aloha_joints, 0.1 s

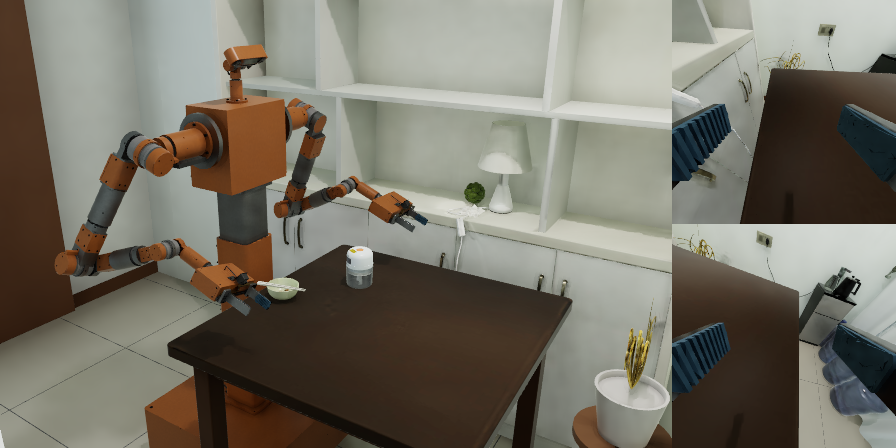R joints 71 -68 -82 -128 16 41 -8, 383 -378 159, 93 3 -37, 14 -95 28, 88. L joints -68 -89 107 -140 21 51 -17, 457 384 167, 93 -1 -37, 1 -100 5, 88. Camera 1332 -1416 890, -53 78 -34, 83 56 0
[-1.184, -1.552, 1.862, -2.438, 0.363, 0.892, -0.296, 1.00, 1.245, -1.186, -1.434, -2.242, 0.274, 0.723, -0.146, 1.00]

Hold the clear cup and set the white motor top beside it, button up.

[-1.179, -1.602, 1.929, -2.450, 0.422, 0.921, -0.268, 1.00, 1.292, -1.117, -1.504, -2.241, 0.367, 0.738, -0.170, 1.00]
